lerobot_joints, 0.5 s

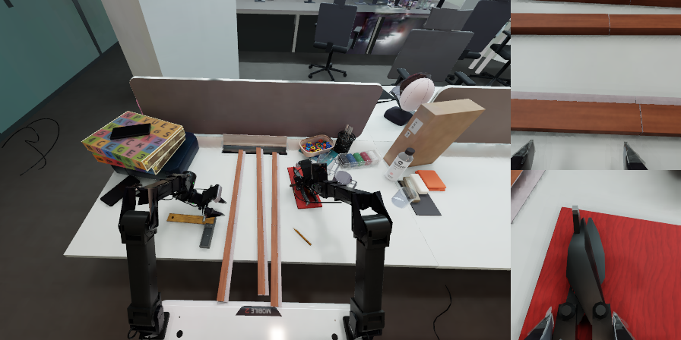R joints 8 126 83 2 -6 -7, 565 -204 28, 70 22 -68, 30 -96 0, 38. L joints -3 125 84 -47 55 89, 396 145 39, -3 -82 -57, -100 2 2, 53. Camera -59 14 813, 66 0 -76, 2 -100 2
{"right_j1.pos": 7.8, "right_j2.pos": 126.4, "right_j3.pos": 83.2, "right_j4.pos": 2.1, "right_j5.pos": -6.5, "right_j6.pos": -6.5, "right_grip.pos": 43, "left_j1.pos": -2.7, "left_j2.pos": 125.0, "left_j3.pos": 84.4, "left_j4.pos": -47.4, "left_j5.pos": 54.7, "left_j6.pos": 88.7, "left_grip.pos": 61}

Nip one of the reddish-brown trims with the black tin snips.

{"right_j1.pos": 7.8, "right_j2.pos": 124.1, "right_j3.pos": 84.4, "right_j4.pos": -0.2, "right_j5.pos": -6.6, "right_j6.pos": -6.4, "right_grip.pos": 0, "left_j1.pos": -2.7, "left_j2.pos": 125.0, "left_j3.pos": 84.4, "left_j4.pos": -47.4, "left_j5.pos": 54.7, "left_j6.pos": 88.7, "left_grip.pos": 61}
